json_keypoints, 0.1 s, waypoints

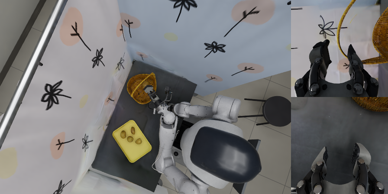R 275 -140 56, 51 11 -85, 21 -98 -1, 58. L 446 -197 296, 83 -53 -17, -16 7 -98, 38. Camera 393 -28 1371, 4 -10 -99, -92 -40 0
{"right": {"points": [214.6, -153.2, 158.6, 267.4, -101.7, 56.3, 283.6, -177.8, 55.9]}, "left": {"points": [345.7, -134.2, 316.7, 440.9, -195.4, 267.4, 450.2, -199.5, 324.4]}}

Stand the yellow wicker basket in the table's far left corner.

{"right": {"points": [215.0, -152.9, 158.7, 267.8, -101.9, 56.3, 283.6, -177.3, 55.9]}, "left": {"points": [350.9, -138.5, 315.9, 446.2, -199.5, 266.2, 455.6, -203.5, 323.7]}}
